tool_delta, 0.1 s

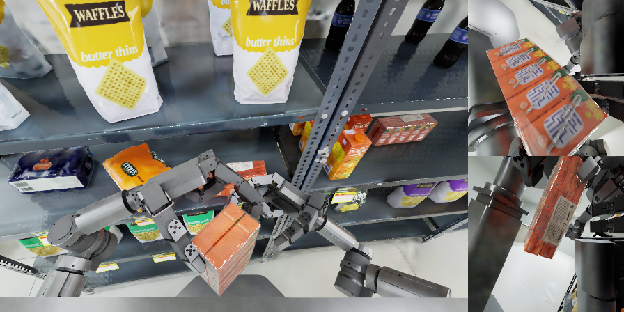R 69 497 206, -61 7 -79, 72 -38 -58, 105, tips -105 -22 158, -167 -134 149, -146 -157 150, -51 -80 44, -35 -101 42. L -18 403 166, 50 62 -60, 61 24 75, 70, tips -103 7 160, -143 125 139, -109 133 144, -47 83 41, -29 104 41. Base. Head 0 50. Camera 706, 1 76 65, 100 -1 0

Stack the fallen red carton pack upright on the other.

R493494501500499499498t500500500i500500500r500500500l500500500 L499499498500500500475t500500500i499501500m500500500r500500500l500500499 B500500500 E499500
